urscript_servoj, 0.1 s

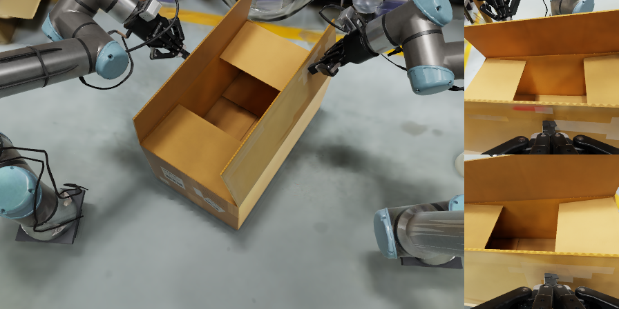R joints 101 -105 122 -123 -55 132, 355 -176 375, 9 61 -79, 91 -38 -19, 0. L joints 47 -91 117 -144 -127 -118, 370 155 382, -14 -70 -70, -92 35 -16, 0. Camera -255 -1 1157, 41 2 -91, 6 -100 0
servoj([1.7714, -1.8267, 2.1342, -2.1383, -0.9543, 2.3072]) # right
rq_move(255) # right
servoj([0.8173, -1.5859, 2.0376, -2.5057, -2.2234, -2.0561]) # left
rq_move(254) # left

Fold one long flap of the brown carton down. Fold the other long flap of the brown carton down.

servoj([1.8831, -1.6193, 2.1031, -2.3918, -0.9803, 2.4395]) # right
servoj([0.6299, -1.5328, 2.0651, -2.6235, -2.0745, -2.1988]) # left
